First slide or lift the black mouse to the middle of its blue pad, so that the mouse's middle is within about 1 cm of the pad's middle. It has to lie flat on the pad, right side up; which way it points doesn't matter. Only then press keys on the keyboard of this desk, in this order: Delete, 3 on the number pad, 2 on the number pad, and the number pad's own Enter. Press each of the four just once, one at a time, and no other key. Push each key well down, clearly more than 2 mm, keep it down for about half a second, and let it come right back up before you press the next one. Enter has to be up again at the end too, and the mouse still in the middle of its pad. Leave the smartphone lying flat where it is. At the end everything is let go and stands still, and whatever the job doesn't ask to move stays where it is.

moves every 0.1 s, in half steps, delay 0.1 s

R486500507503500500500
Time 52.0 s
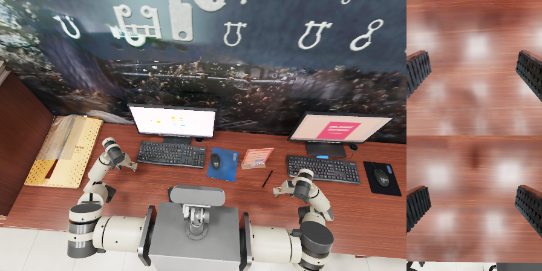C559 R614802333499600498600500495077e647766304 L392804371500600498599499490077e365767334

R474498512507498501500
R444496523516496500500e486492522
R418494535523494501500e469492534
R397492547528492500500
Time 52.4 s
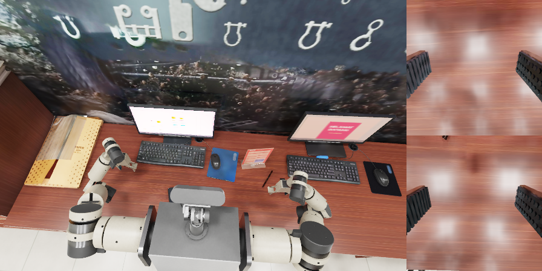C559 R605801337499600507600501497077e642767307 L392804371500600498599499490077e365767334

R379492553533492502500
R374492553534490500500
R366494549531490503500
R374496556533490502500
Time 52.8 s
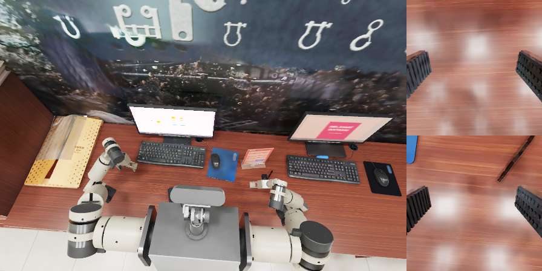C559 R579799349497595532600502503077e620773314 L392804371500600498599499490077e365767334

R380498561534492500500
R386504569528492498500
R390506577523494498500e426504503
R399510585513496500500e419502500
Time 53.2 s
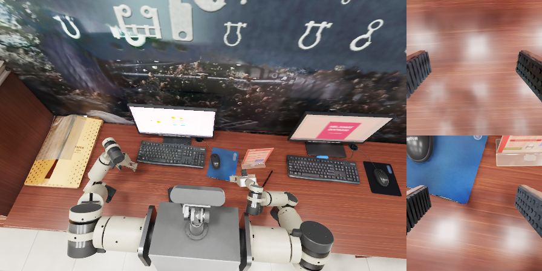C559 R553799364495585553600501509077e607771318 L392804371500600498599499490077e365767334

R401518586
R420516582503500500500
R437514575e442482506
R460510550e451494495
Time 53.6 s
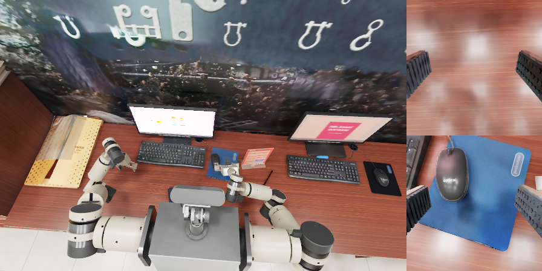C559 R534802383493582556599501510077e593769321 L392804371500600498599499490077e365767334

R474508528
R488504514
hold
hold
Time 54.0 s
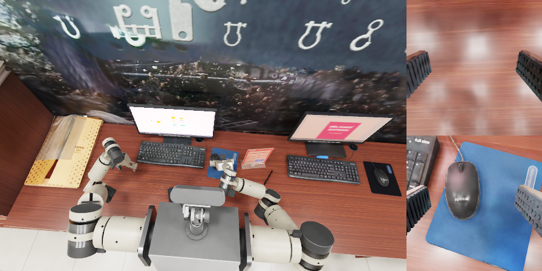C559 R529804388493582557599501510077e587767320 L392804371500600498599499490077e365767334

hold
R496510505501498498500
R492520509
R483538520500494500500
R475552529500492500500e487514484
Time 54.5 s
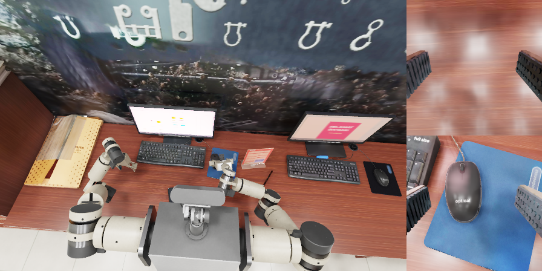C559 R527807390493582557599500512077e586768320 L392804371500600498599499490077e365767334

R482556524e484518481
R486558514499496502500
R495550509
R500542506
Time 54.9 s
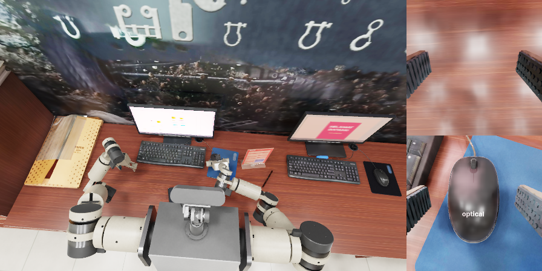C559 R524818395490582557599501516077e584770317 L392804371500600498599499490077e365767334

R500530503
R502522501
R502512501
hold
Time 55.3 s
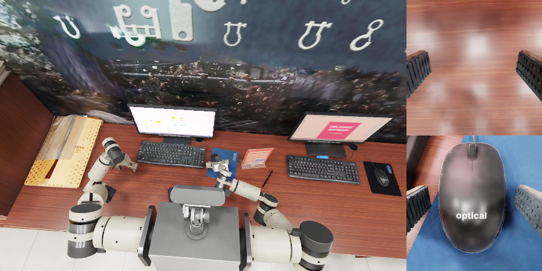C559 R524824396490582557599501517077e585772316 L392804371500600498599499490077e365767334

hold
hold
R500500500500500500472
R500500500500500500472
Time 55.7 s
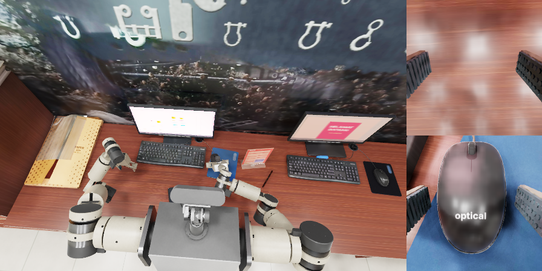C559 R524824396490582557599501517074e585772316 L392804371500600498599499490077e365767334

R500500500500500500478
R500500500500500500488
R500500500500500500488
R500500500500500500488
R501490498
